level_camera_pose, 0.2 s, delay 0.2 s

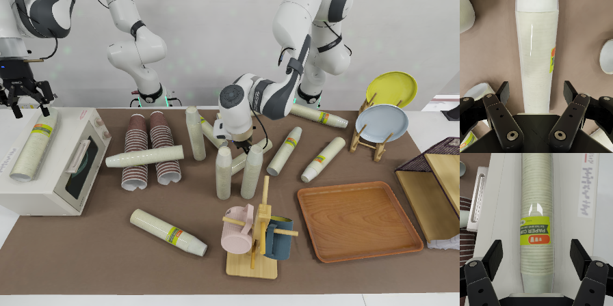R -598 515 511, 6 87 -49, -99 0 -13, 76. L 80 728 535, 19 97 16, -63 0 77, 77. Camera 797, 2 81 59, 100 -2 0
R350629378506587451401500487076 L520682384519597516437500577077

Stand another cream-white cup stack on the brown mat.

R350629378506587451401500488076 L519695383520597517437500578076
